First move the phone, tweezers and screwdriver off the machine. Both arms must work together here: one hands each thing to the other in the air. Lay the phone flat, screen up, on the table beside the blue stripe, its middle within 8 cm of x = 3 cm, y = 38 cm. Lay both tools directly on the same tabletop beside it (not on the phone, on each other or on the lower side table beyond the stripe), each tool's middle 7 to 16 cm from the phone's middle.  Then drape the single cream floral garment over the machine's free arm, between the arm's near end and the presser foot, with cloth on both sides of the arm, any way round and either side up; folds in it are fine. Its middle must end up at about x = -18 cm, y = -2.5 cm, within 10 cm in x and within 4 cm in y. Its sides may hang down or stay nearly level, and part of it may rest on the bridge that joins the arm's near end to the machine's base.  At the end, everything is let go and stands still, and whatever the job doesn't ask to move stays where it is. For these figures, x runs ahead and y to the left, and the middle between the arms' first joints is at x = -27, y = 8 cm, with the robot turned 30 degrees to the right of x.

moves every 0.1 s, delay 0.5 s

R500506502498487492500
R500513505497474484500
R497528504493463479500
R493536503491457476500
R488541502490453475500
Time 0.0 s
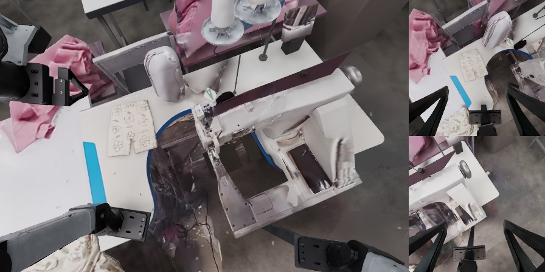C569 R602579283509588547599499484098 L419582309505589544599501487098

R488544502489451474500
R488546502489450474500
R489547503489449474500
R489547504489449475500
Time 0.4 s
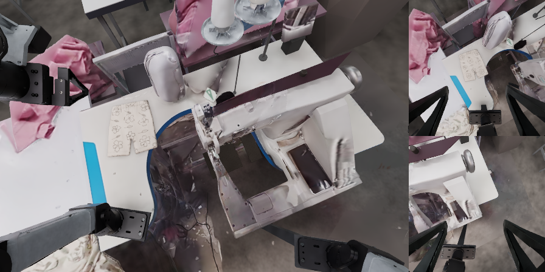C569 R601588283508591541598486511098 L419582309505589544599501487098

R488546505489449475500
R488546507489449475500
R487549507489449475500
R487551508488450475500
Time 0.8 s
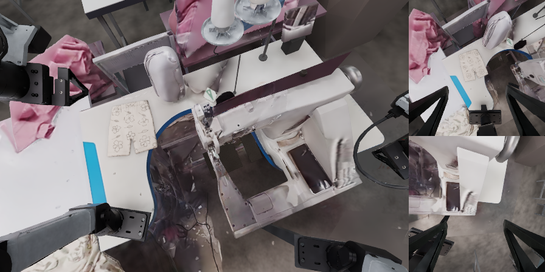C569 R595606281509595530576474559098 L419582309505589544599501487098

R486552509488451475500
R484552511489453477500
R482554512489455479500
R485552515488462483500
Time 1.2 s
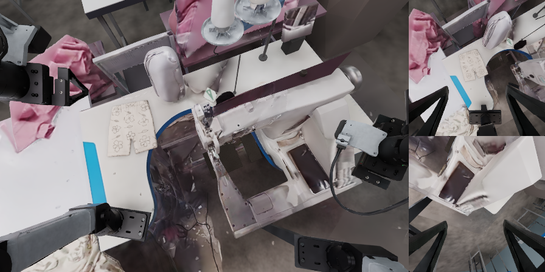C569 R589623281516596523530473591098 L419582309505589544599501487098

R488550519488469485500
R493539518490478489500
R495530514492484491500
R497513510496490494500
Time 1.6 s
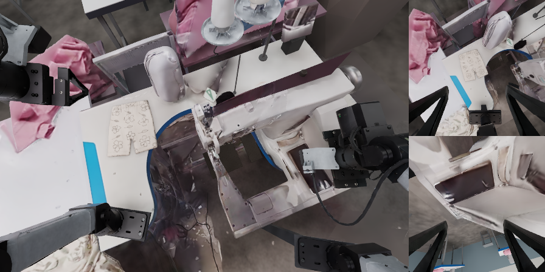C569 R582642281526595518479487597098 L419582309505589544599501487098

R498503508499493496500
R500497506500495498500
R501497503499497498500
R501497501498497498500
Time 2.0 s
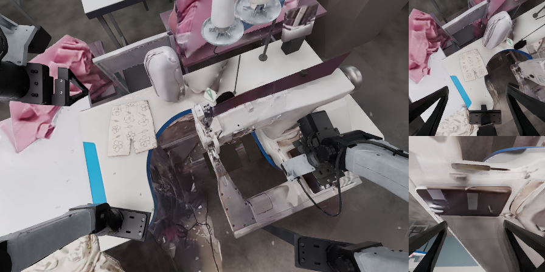C569 R579658284532594512455504589098 L419582309505589544599501487098

R501497500498498498500
R501498499498498498500
R502500496497499498500
R501501495497499498500
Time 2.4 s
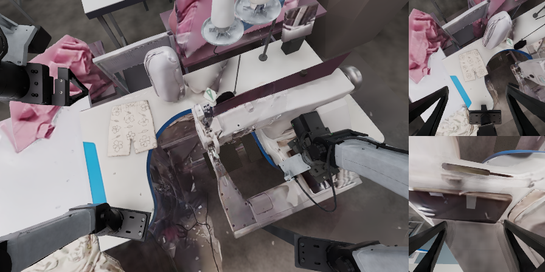C569 R578660286533593514451504587098 L419582309505589544599501487098

R501501497
hold
hold
hold
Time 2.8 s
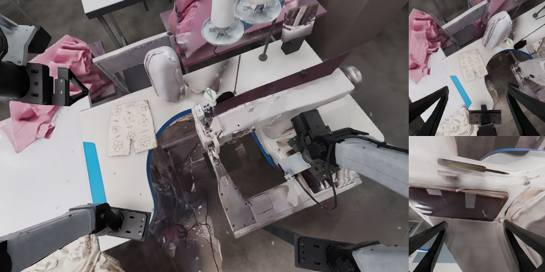C569 R578659287534593515450504587098 L419582309505589544599501487098

hold
R495506504501498501500
R491512508503495501500
R491515508503496501500
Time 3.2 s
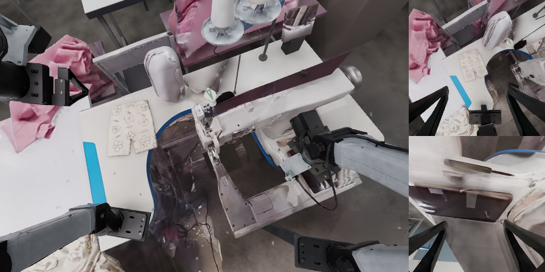C569 R579659287535593513449507586098 L419582309505589544599501487098

R493515506503497501500
R498513501501499501500
R500512497
R500509497
R500506499
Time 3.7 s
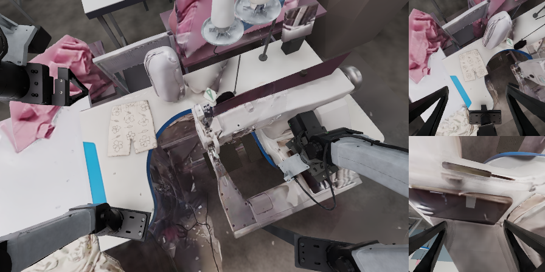C569 R577661288535593514447507584098 L419582309505589544599501487098

R503505492
R507504485
R510503477
R512500474501499501500
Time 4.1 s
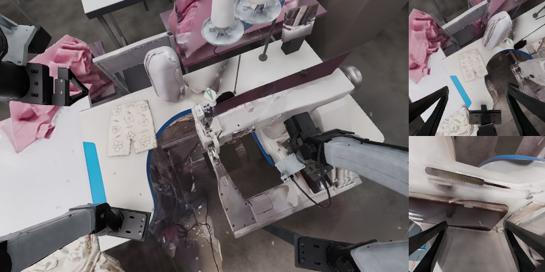C569 R576664288534593515446506584098 L419582309505589544599501487098

R514501464496500500500
R516501456492502499500
R507490470496509504500
R499480481500516508500
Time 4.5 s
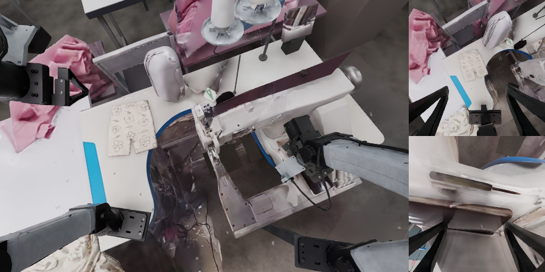C569 R577665285535593515445507583098 L419582309505589544599501487098

R493477483505528513500
R490479480508537517500
R491485471507543520500
R491489464506547522500
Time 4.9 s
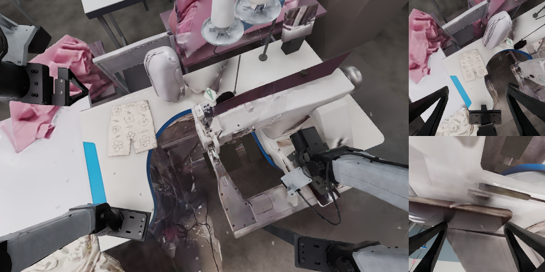C569 R581665276536593511445511583098 L419582309505589544599501487098

R493495464506546524500
R492497468507544525500
R496500478507544525500
R499503485507543525500
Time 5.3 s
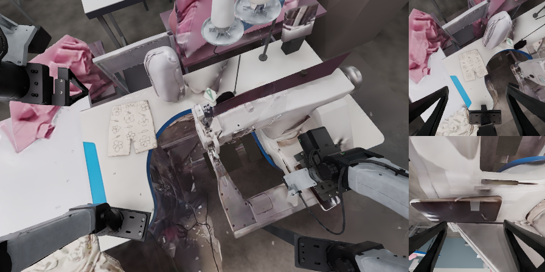C569 R579657273528595511469498595098 L419582309505589544599501487098

R502505490506543525500
R502506493507542525500
R502505497509542524500
R503504499510541524500
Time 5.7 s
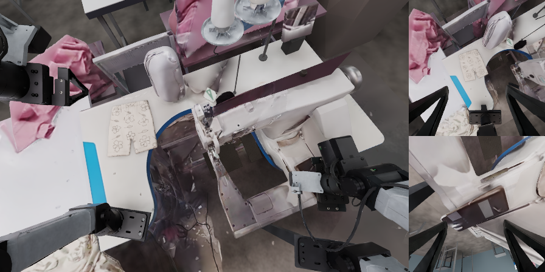C569 R580654264513599511512487598098 L419582309505589544599501487098

R505504500510540522500
R507504500510538520500
R505504500509530515500
R504503500508524512500
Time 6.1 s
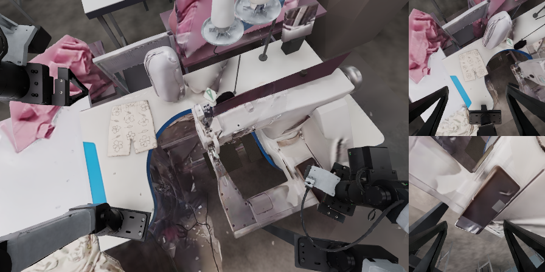C569 R584656259499599512555490583098 L419582309505589544599501487098

R500501504507514508500
R498500506506508506500
R496500507506504505500
R496500506506503504500
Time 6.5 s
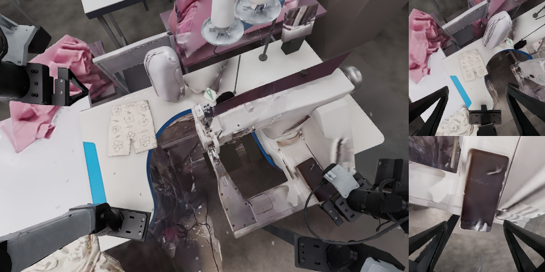C569 R589658256490598519584498554098 L419582309505589544599501487098

R496500506505503504500
R496500506505503504500
R497499505504503503500
R498499504503502502500
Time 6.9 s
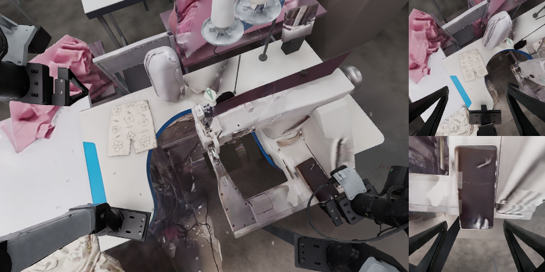C569 R590658256489597522589500546098 L419582309505589544599501487098

R499499503
hold
hold
hold
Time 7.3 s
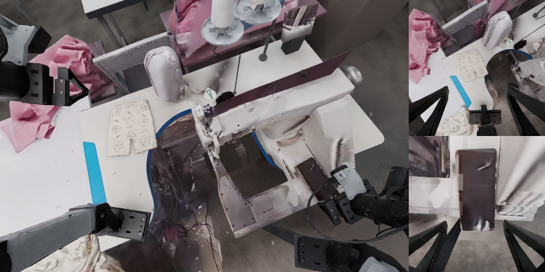C569 R589658256487596525590501544098 L419582309505589544599501487098

hold
R505508505505499498500
R510515511510497497500
R506522503506497499500
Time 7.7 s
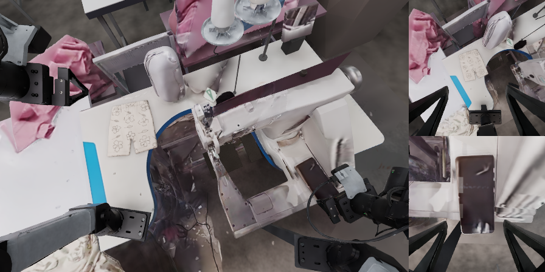C569 R589658257486595527590501543098 L419582309505589544599501487098

R500522498501496501500
R499512500501496500500
R500505503502496499500
R502499505503497498500
R501499504502497499500
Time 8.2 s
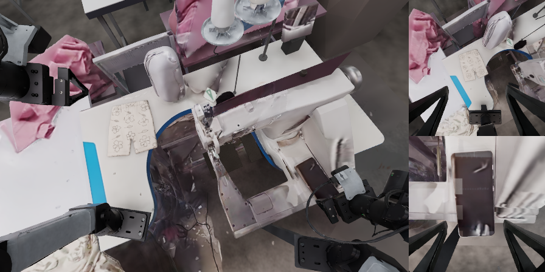C569 R590663256486595529591501541098 L419582309505589544599501487098

R500500502
hold
R500500501500498500460
R500499501500499500460
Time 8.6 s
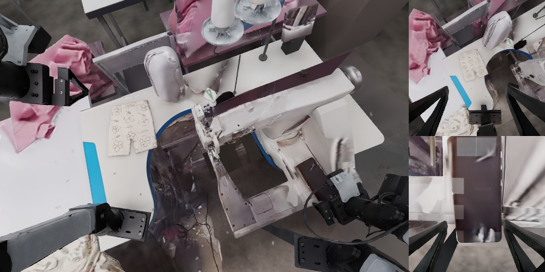C569 R589666256484594529591502542098 L419582309505589544599501487098

R500499500500499500460
R500499500500500500460
R500499500500500500460
R500499500500500500460
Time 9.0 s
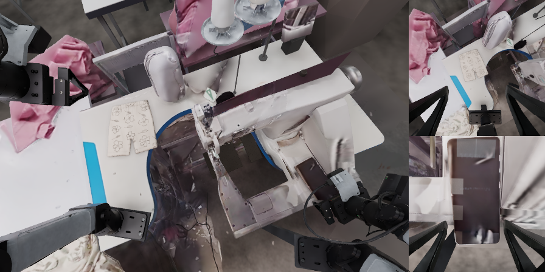C569 R589666256484594529590501544080 L419582309505589544599501487098

hold
hold
hold
hold
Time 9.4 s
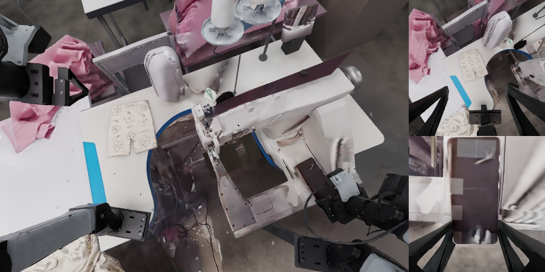C569 R589666256484594529589501545076 L419582309505589544599501487098

hold
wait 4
R493493489494502503490 L503507489496490498500
R486487476488503506490 L506514479492480496500
R489476481490509505490 L520524463487476494500
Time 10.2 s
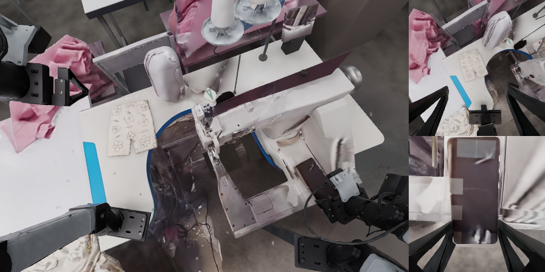C569 R589666256484594529589502545076 L419582309505589544599501487098

R494470488492515502490 L531528452485475493500
R487472493496517499490 L541531445484476493500
R479476495498516497490 L545534443483476492500
R469486493500514498490 L547536443482475492500
R466491493500514498490 L548537444481475492500
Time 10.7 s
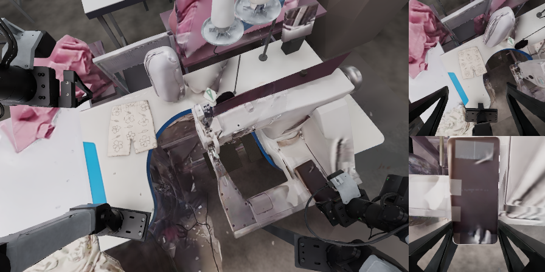C569 R587662253482595525590506542076 L423586305504592539600497497098

R465495495501514500490 L550537445481475492500
R465497497502514501490 L551536445480476491500
R463496500504516502490 L555535445480477490500
R458493503506516504490 L558534445479478489500
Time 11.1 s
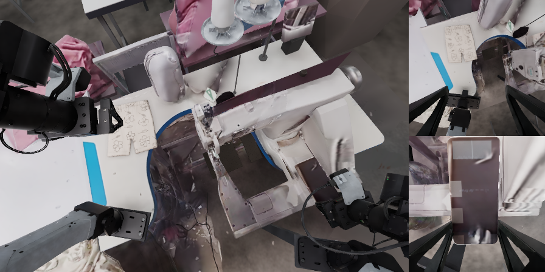C569 R580653253486595529593502537076 L440597288506597523599491511098

R447491502507513504490 L561535443478484488500
R438488502507511505490 L563536443476490488500
R426484501508508505490 L549544461475488493500
R418483499508507506490 L535550479474485498500
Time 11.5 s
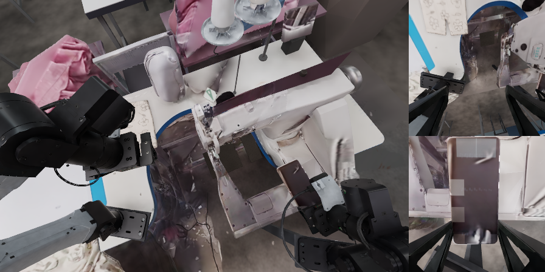C569 R565651249485595529591502541076 L457610270510599504596490525098

R415483497509506505490 L518545495479483503500
R415484495509505505490 L508536500483486505500
R415484495509505505490 L505517500490491502500
R416486494509504504490 L502507499494495501500
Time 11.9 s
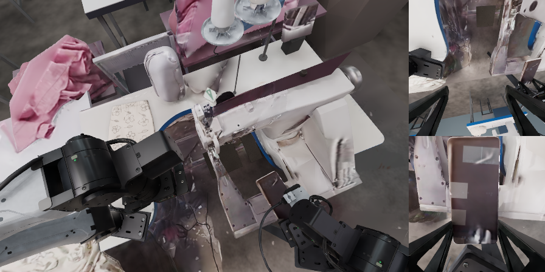C569 R549652241487597522588501547076 L475623252519597484593487534098

R420488495508504504490 L499502496496497501500
R427489495508503504490 L497501496496498502500
R442490498508503504490 L495501495496498502500
R454492500508502503490 L495501495496498503500
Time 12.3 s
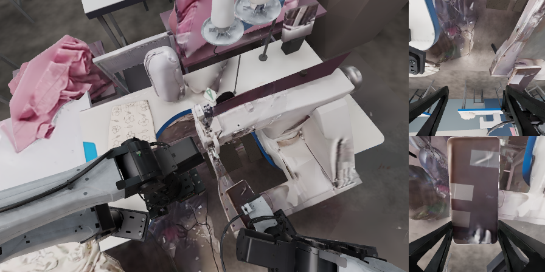C569 R523649235489597521586498551076 L479636253517594471588499548098

R474495504508503502490 L494502496496498503500
R488497507508503501490 L495501496497499503500
R498499509508503500490 L495501497498499502500
R498499510508503500490 L496501497
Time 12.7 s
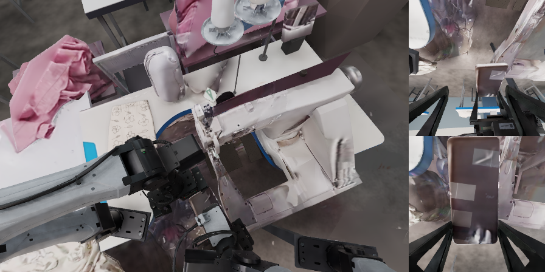C569 R498646230485597521585501552076 L480636253520593470587497549098

R497498509508503501490 L498501499
R496498509508503502490 L499500500
R496498509507502502490
R496498507506502502490
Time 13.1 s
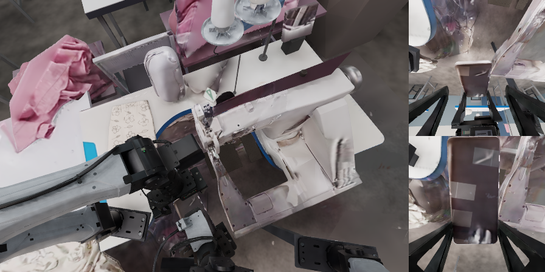C569 R492646229485596521585502552076 L479636252519593468586500550098

R496499506504501501490
R496499503503500501490
R497499501
R497498500
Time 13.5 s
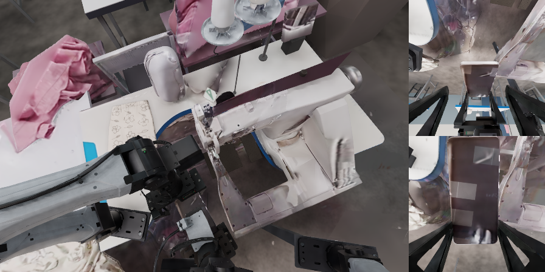C569 R492645229485596525586500551076 L478637252518593467586501550098

R498498499
hold
hold
hold
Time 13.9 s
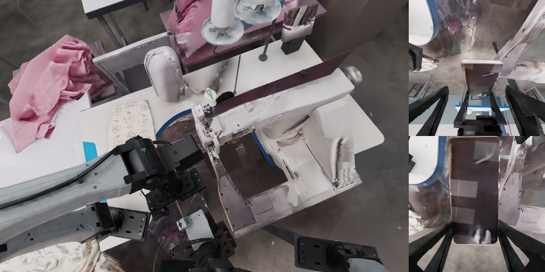C569 R492646231485595529587498550076 L478637252518593467586501551098

hold
L507509504502502497500
L514519509503504495500
L509526506502504498500
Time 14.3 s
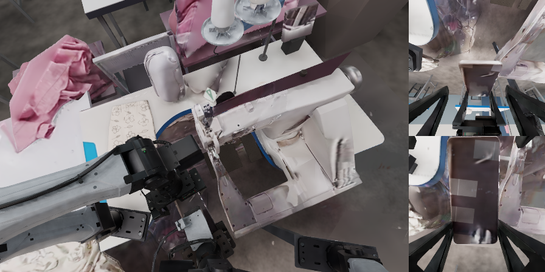C569 R491645231485594529587499550076 L478637252518593467586501551098

L503529502500503501500
L500521501
L502511502
L505505503
L504503503
L503504502
